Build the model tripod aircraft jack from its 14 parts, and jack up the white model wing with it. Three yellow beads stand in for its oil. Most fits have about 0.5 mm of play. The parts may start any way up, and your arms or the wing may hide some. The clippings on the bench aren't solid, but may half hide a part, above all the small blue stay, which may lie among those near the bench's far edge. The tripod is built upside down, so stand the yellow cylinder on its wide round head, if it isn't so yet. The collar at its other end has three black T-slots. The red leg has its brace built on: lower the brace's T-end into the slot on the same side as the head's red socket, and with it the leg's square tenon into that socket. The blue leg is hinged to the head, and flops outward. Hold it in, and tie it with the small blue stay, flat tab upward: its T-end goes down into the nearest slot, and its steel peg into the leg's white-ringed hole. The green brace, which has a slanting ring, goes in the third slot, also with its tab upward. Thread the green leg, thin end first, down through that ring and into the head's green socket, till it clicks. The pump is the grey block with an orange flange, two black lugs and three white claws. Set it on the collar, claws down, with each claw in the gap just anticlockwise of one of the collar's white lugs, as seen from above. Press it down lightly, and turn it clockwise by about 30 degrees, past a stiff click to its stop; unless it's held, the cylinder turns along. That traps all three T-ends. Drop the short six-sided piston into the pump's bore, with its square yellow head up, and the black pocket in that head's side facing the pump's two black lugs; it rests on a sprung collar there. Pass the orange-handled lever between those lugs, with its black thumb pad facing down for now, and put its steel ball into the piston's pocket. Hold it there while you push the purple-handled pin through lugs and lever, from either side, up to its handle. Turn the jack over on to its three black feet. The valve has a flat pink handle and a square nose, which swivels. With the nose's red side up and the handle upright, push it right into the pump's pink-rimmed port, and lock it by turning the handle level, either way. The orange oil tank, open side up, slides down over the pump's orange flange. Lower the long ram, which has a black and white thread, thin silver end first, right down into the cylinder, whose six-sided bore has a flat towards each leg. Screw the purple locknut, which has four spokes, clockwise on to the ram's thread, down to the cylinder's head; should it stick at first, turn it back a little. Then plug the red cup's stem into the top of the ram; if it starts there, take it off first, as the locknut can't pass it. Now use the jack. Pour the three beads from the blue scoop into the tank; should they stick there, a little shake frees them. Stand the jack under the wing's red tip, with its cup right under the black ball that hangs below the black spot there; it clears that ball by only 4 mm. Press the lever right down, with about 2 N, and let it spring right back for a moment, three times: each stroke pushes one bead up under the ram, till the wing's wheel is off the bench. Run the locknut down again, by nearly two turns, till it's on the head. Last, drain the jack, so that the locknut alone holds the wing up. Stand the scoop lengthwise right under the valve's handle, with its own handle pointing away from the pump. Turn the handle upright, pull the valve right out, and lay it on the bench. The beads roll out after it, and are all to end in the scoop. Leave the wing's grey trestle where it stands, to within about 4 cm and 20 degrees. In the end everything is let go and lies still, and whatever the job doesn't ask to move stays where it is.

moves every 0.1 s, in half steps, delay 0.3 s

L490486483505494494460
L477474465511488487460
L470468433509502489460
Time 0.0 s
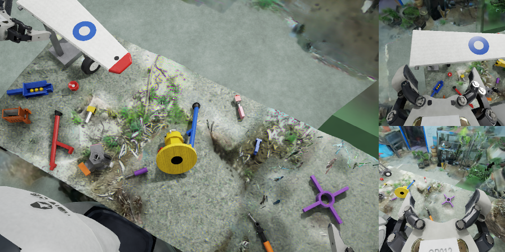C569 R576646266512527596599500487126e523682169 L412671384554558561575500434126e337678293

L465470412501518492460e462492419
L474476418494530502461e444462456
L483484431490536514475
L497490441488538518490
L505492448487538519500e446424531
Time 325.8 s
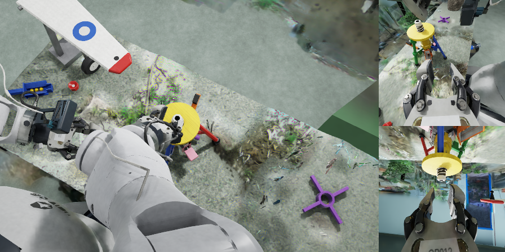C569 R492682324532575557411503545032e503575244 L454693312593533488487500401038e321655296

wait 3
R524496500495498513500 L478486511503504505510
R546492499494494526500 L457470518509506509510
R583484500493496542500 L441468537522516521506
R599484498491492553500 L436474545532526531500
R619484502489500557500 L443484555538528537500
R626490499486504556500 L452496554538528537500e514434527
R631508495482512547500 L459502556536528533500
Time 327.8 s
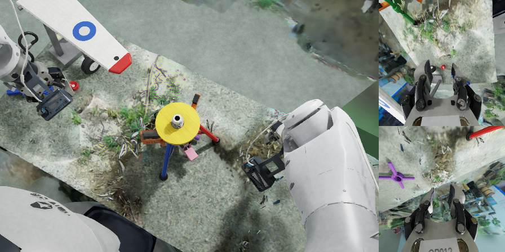C569 R557700313502598521443484580032e539594236 L425696343534594498423527443047e342595319

R576576421495506472500 L479562554534528537500e605490538
R541572395502504482500 L478580555534528537500
R514564382510502486500 L478594555533528536500
R492548395512504496500 L482588540519520523500
R484536418511504502500e530512422 L486576525508510514500
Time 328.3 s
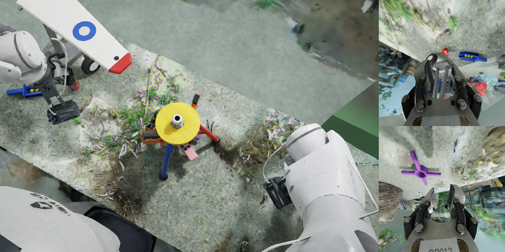C569 R580717299530595510455506589032e542602240 L419710359506597525405513472047e363591328

R493518459507502503500e518508453 L489542515502502506500
R493508483 L495516503
hold
hold
hold
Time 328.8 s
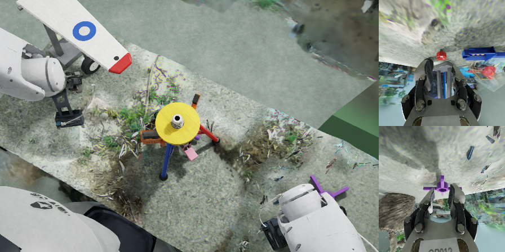C569 R579727281534593516457500590032e549604225 L416725366496593537401501485047e379600335

hold
R510524503500500500490 L498524511501500502494
R516546508500498500490 L495544521501500502494
R512536504499500498493 L496534515
R506522501 L499520508
R505518504 L502516506
R505520504 L502518506e523508501
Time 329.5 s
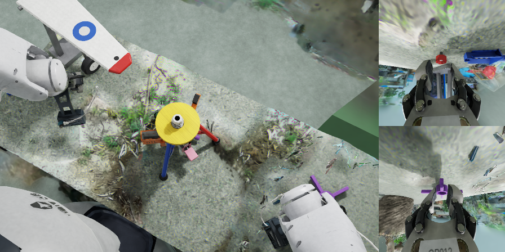C569 R581731282534593517456500590023e550607228 L415730369495592538401501484042e380603336

R508520504 L502518506e526506501
R505512504501500502477 L496510505501500502460
R501506502500500500477 L496506501501500502460
R500502500500500500488 L500502500500500500472
R500502500500500500492 L502500499500500500473
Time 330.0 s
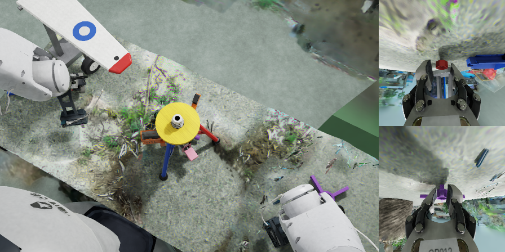C569 R583735282534592517457500590017e551611230 L415735371495592538401501485035e384606337

R500502500500500500492 L502500499500500500473
R497502500500500500492
R497502500
R499500498
R499486498 L500486500
R499470498 L500470500
R504460502 L500460503
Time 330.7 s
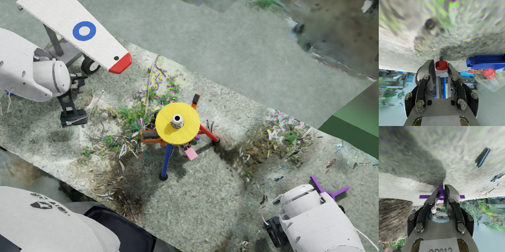C569 R583736283535592517457500590009e551611230 L415735371495592538401501484028e384605337

R504458502 L500460503
R504472502 L500474503
R504488502 L500488503
L497498502
L497498502
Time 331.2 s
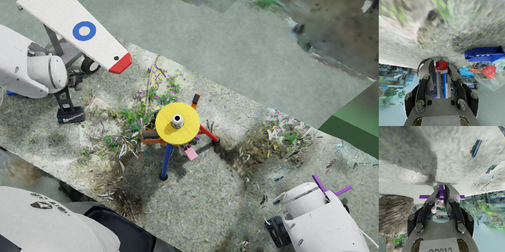C569 R582729282534593517457500590009e550607228 L415728370495592538401501485028e382601335

L497498502
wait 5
R491474504500496500492 L507486495494494492490
R480448509500492503492 L512474489488488486490
R457416523501472502492 L522460487481480474490
R443396531502454499492 L530454484475474464490
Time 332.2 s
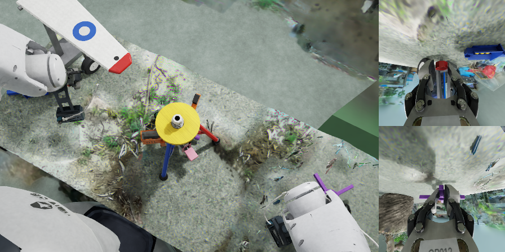C569 R583728282534593517456500590009e549605227 L415727370495593537401502484028e380600335

R428396537501446502492 L531452485472468461490
R425404539501444502492 L532452487471468462490
R420414540502442499492 L534454486472470461490
R420422540502442499492 L532456487472470461490
R416430540501442502492 L533458484471468462490
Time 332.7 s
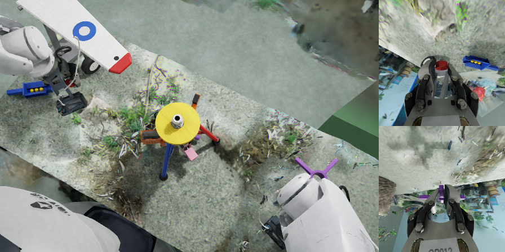C569 R569707289525593527428499570009e540590221 L420718365514598517410520461028e366596332

R417434542503442500492 L531458485471468462490
R415442543502442499492 L531460485472470461490
R414446541500442500492 L530462484471470462490
R414452544500442500492 L530462484471470462490
R416454545503442500492 L530464484472468464490
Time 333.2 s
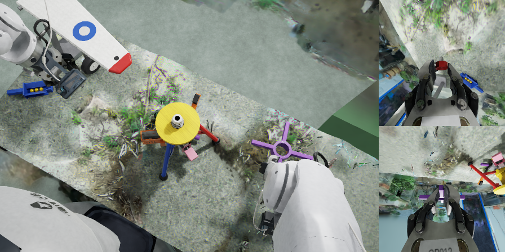C569 R548689299508593536403499524009e531580217 L428708360544590499434531431028e351599327

R415464543503442500492 L529468482472468464490
R417470542500442500492 L529468479471470462490
R416480540500442500492 L528470480469470463490
R417486542501442502492e507514544 L528472480469470463490
R417506539501442502492 L527478479471470462490
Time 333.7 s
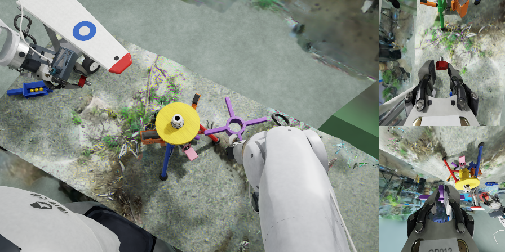C569 R527678309488593536404499472009e527578219 L436698355573569494468527409028e339607323

R419518538501442502492 L524482478469470463490
R435536529498458501492 L521492481475478471490
R455548522498474501492 L517498486482484478490
R476534507498488501492 L509502491490492490490
R488512501 L503504493
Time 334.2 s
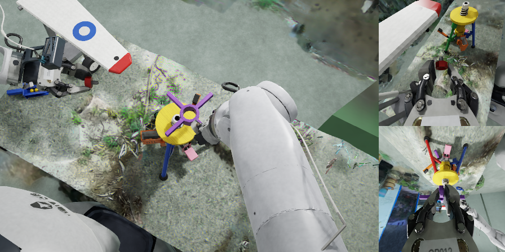C569 R508679318473593526430500429009e528581231 L442692351592540502499506400028e333614320

hold
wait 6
R498504501
R497508502503500500492
R497508502
R497510500
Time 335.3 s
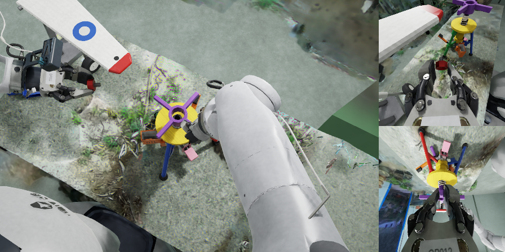C569 R503684320471593523436499423009e528584237 L444692349594534504505500400028e333616321

R500508500
R500506500
R500506500
R500506500
R502506499e490496507
